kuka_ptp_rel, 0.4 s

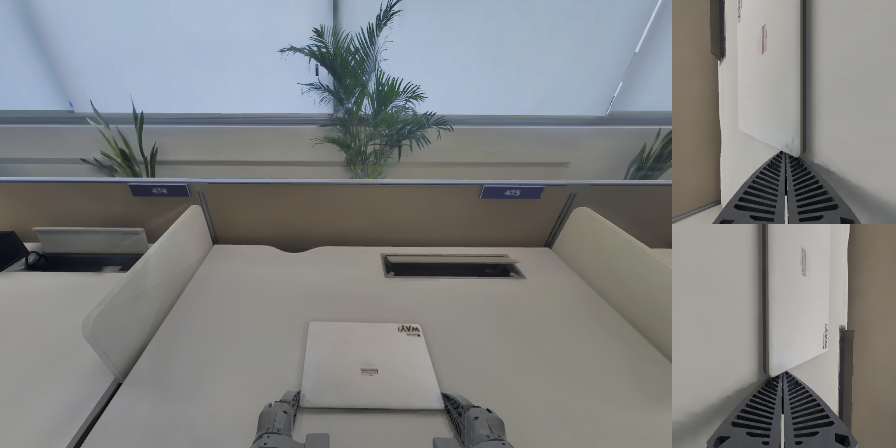R joints -93 -57 -31 -138 -53 -52 4, 362 -224 15, 82 4 -57, 57 0 82, 0. L joints 88 32 39 -131 85 45 -24, 367 119 15, 81 -6 -58, -58 1 -81, 0. Base. Camera 48 24 670, 85 1 -53, 1 -100 0

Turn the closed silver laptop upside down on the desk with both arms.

R: PTP_REL {A1 -1.34, A2 -1.20, A3 1.45, A4 -2.44, A5 -0.08, A6 -1.96, A7 0.79}
L: PTP_REL {A1 0.77, A2 0.92, A3 -0.43, A4 -2.48, A5 1.17, A6 0.83, A7 -1.64}
